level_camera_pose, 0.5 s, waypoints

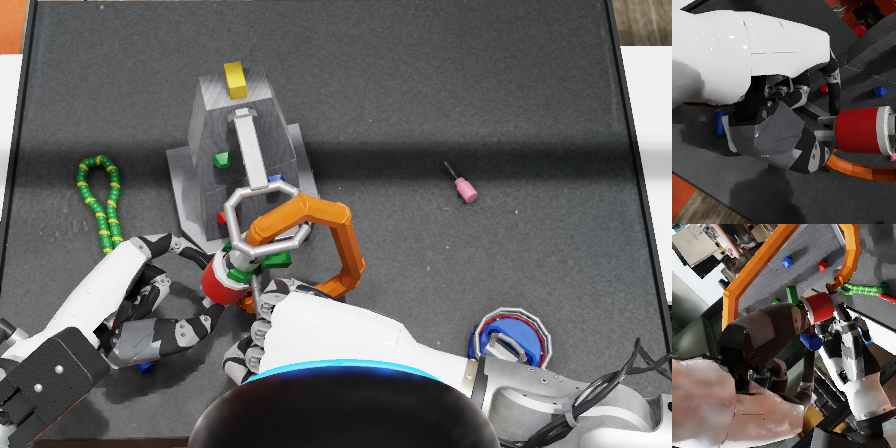R -32 668 214, -46 72 52, -88 -44 -17, 14, tips 5 87 180, -5 118 177, -14 82 116, -32 84 115, -51 89 116. L -78 734 275, 92 33 20, 22 -3 -98, 29, tips -3 -80 182, -12 -125 180, -21 -81 116, -38 -83 114, -56 -87 113. Camera 861, 3 91 42, 100 -3 0
R492667303454572552412456483014t500500500i500500500m500500500r500500500l500500500 L481683319592533520522497402029t500500500i500500500m500500500r500500500l500500500

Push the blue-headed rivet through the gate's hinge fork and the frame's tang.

R493665305453568557412455482000 L481683319592533520522497402000i500501500
